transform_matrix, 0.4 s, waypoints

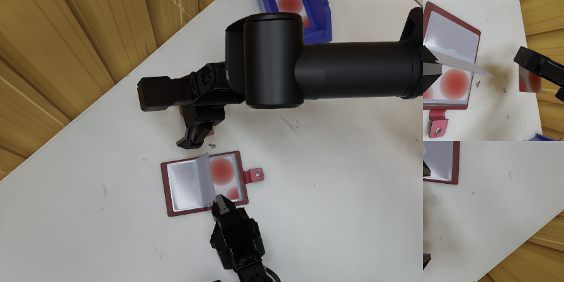R 455 -104 91, 23 40 -89, 86 -51 0, 84. L 289 -61 50, 73 -28 -62, -35 -94 0, 0. Camera 248 1 983, 15 -14 -98, -67 -74 0
right matrix: 0.448 0.863 0.233 0.455 0.765 -0.505 0.400 -0.104 0.463 -0.001 -0.886 0.091; gripper: 0.084
left matrix: 0.582 -0.351 0.733 0.289 -0.218 -0.936 -0.275 -0.061 0.783 0.000 -0.622 0.050; gripper: 0.000

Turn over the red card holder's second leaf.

right matrix: 0.443 0.866 0.232 0.467 0.768 -0.500 0.400 -0.169 0.463 0.001 -0.886 0.098; gripper: 0.072
left matrix: 0.590 -0.293 0.752 0.304 -0.183 -0.956 -0.229 -0.041 0.786 -0.003 -0.618 0.054
